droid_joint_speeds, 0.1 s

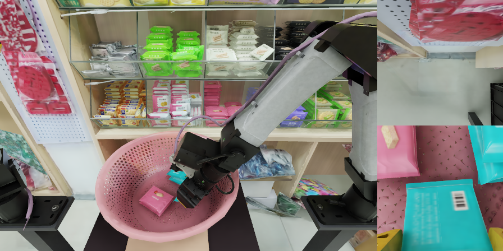R joints 82 114 54 -7 12 25, 89 -11 -42, 26 36 -90, 81 -58 0, 58. L joints 41 90 110 -88 17 37, 271 571 307, 47 1 -88, 1 -100 -1, 94. Camera -246 -7 415, 83 0 -56, 0 -100 -1

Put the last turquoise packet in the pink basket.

[0.00, 0.00, 0.01, -0.03, 0.00, 0.01, 0.41, 0.00, 0.00, 0.00, 0.00, 0.00, 0.00, 0.00]
